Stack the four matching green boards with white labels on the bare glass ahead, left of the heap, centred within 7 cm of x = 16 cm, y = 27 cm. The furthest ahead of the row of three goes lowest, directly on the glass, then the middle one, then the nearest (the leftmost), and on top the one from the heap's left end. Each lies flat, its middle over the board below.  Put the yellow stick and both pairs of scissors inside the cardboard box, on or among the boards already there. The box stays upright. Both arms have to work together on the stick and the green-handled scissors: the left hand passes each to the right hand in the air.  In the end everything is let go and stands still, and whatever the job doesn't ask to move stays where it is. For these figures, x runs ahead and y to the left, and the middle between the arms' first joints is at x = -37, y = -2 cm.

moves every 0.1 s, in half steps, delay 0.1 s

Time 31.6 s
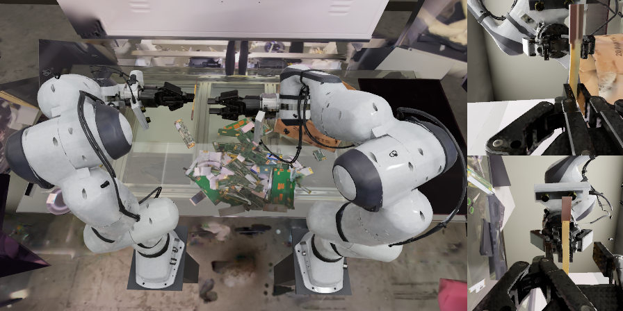C563 R477687398400501502499400501047e572611308 L466687407600501498499600500012e422612319

L505500496
L502504499
hold
hold
hold
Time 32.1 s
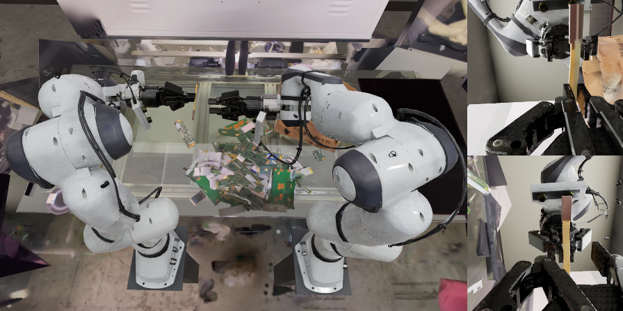C563 R478687398400500502500400501046e572611308 L467686407600500497500600501012e422612319

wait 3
R489500501
R478500501
R454502501501500497500
R439502506
R446502507
R461502507501502502500
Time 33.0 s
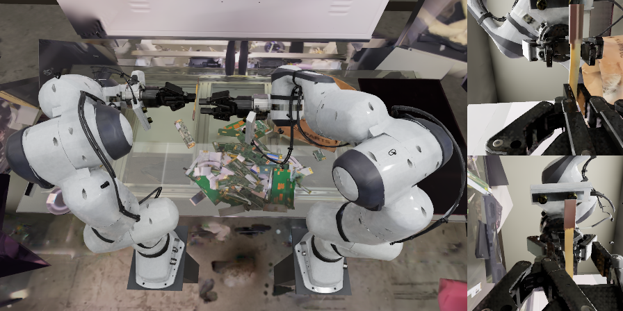C563 R467687398400501502499400500046e572611310 L467686406600500497500600500012e422612319

R482502504
R489502501
R496500502500500500460
R497500503500500500460
R496500502500500500460
